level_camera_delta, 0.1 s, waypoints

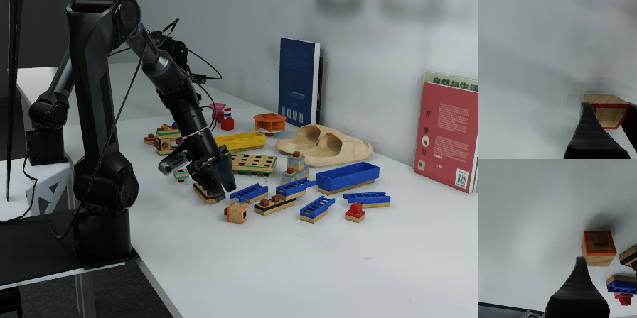R -26 392 1018, 46 87 -20, 40 0 92, 47. L -164 409 1751, 14 97 17, 76 0 -65, 31. Camera 451, 0 30 95, 100 -1 0

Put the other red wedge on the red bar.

R500500501500502500501 L500430480505501497469
